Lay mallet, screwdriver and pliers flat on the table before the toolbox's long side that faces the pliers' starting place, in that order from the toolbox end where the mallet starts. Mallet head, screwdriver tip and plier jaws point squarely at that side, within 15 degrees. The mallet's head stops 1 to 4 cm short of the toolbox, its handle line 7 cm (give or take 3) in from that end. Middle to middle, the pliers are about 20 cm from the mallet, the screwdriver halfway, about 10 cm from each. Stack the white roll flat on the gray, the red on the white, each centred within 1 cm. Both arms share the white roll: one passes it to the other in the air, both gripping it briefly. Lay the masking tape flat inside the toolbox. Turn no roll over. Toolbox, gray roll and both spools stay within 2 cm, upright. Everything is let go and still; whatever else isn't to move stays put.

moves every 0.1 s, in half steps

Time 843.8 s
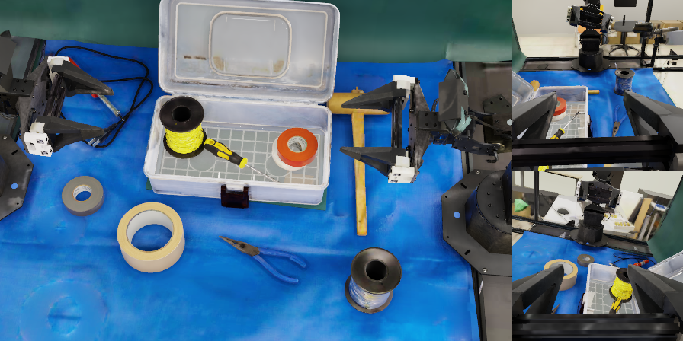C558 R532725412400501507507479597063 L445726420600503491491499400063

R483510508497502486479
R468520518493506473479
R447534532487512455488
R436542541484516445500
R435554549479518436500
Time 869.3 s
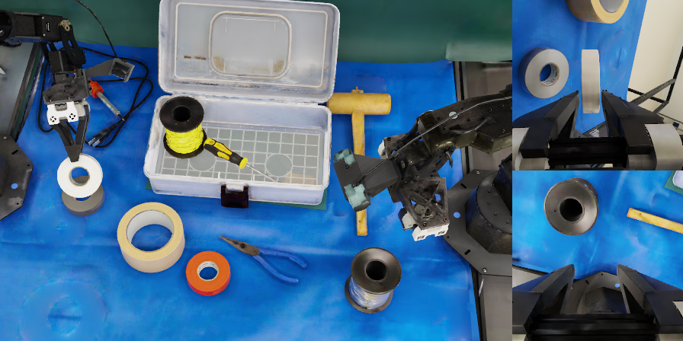C558 R555750389495600500474499597041 L424769426514566426510425435018

R505520493501498490500 L472510497494500505490
R505520493501498490500 L483508494496502504490
R505520491501498490500 L485508494496502504490
R505516493501498492500 L487508493496502504490
R503510494 L487508493494500505490
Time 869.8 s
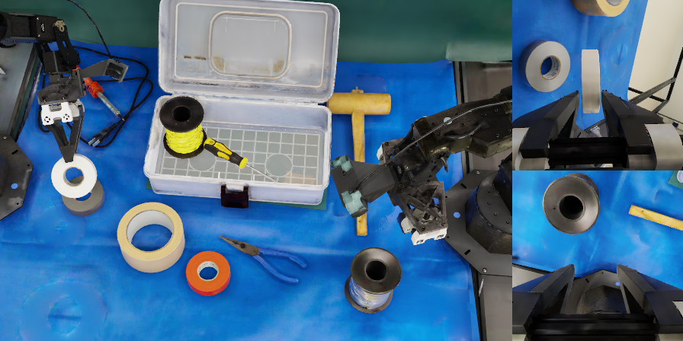C558 R556752388498600501473499596041 L422769426513565426511424435018

R502504498 L491506495
L494504499
hold
hold
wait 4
L506520499
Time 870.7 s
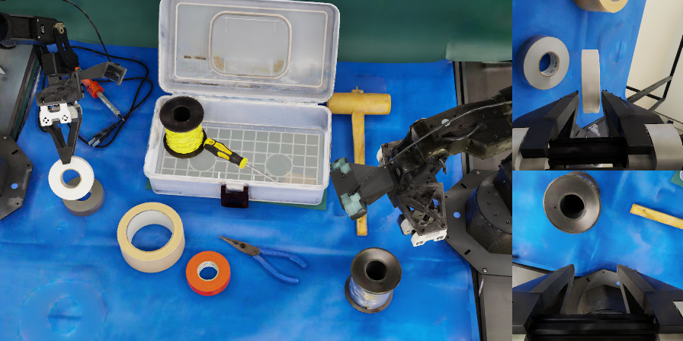C558 R556752388499600501473499596041 L421770425513564424512423437018

L512538499
L514542498
L510538495
L504528496
L504520496
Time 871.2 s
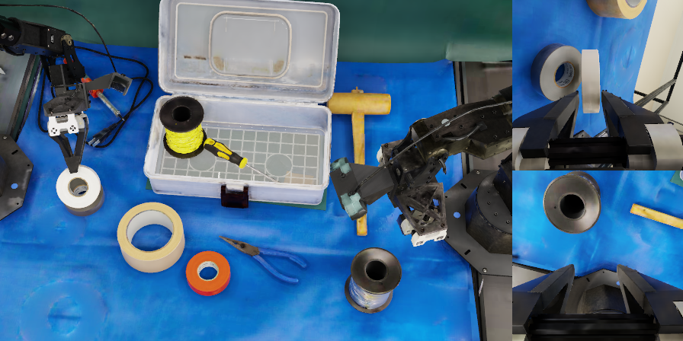C558 R556752388499600501473499596041 L423778426513564424512423437018

L502510496
L502504496
L502502496
L502500496
hold
hold
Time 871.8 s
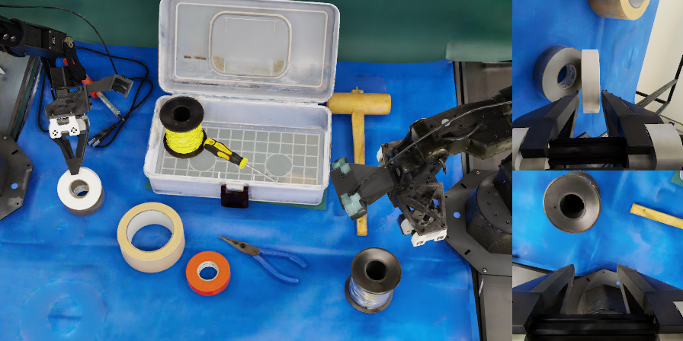C558 R556752388500600501473499596041 L423779425513564424512423437018

hold
hold
hold
hold
L500506500502500500540
L500512502502500500540
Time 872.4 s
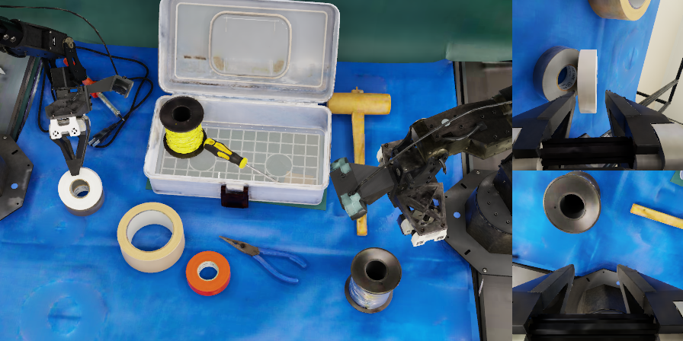C558 R556752388500600501473499596041 L423779425513565425512424437035

L500516500500502500535
L500518500500500500515
L500518502
L500518502
L498514504
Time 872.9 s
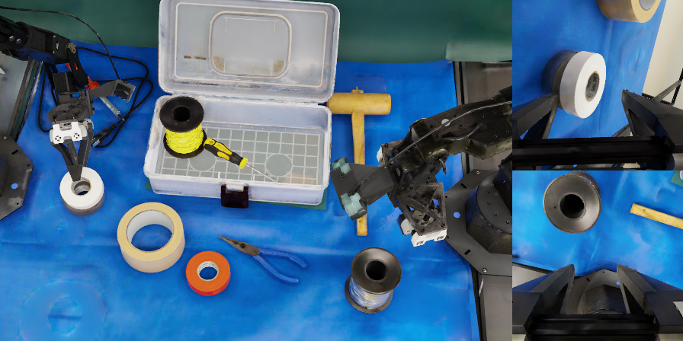C558 R556752388500600501473499596041 L423783425513565425511424436059

L497510510
L496506517
L494502523
L495484531
L496466537
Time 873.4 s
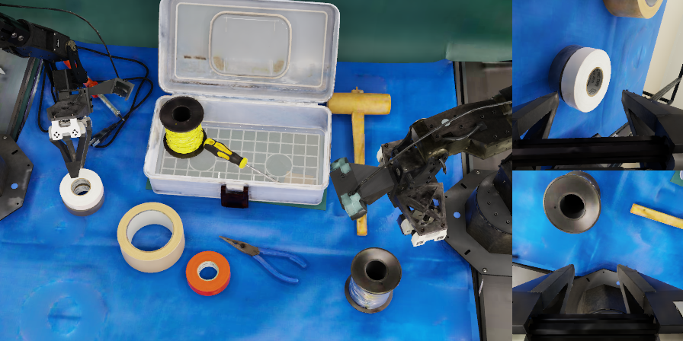C558 R556752388500600501473499596041 L422783428512564424511423437059

L516452516510506499500
L536446494520514496500
L569446450533528490500
L590450420541538490500
L604456402549544487500
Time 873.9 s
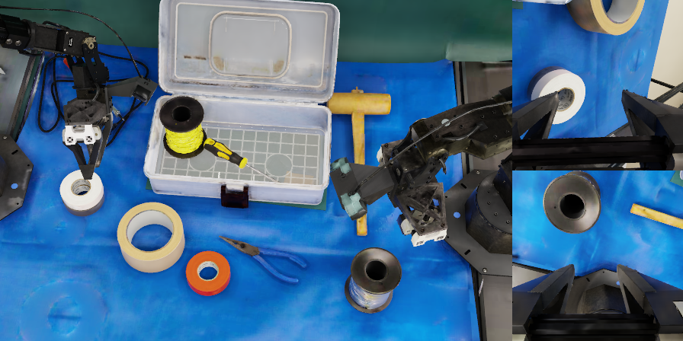C558 R556752388500600501473499596041 L433773420502578437498437422059

L610458402551544484500
L616474401547538485500
L618490401541532486500
L618512403540532484500
L617524407544536483500
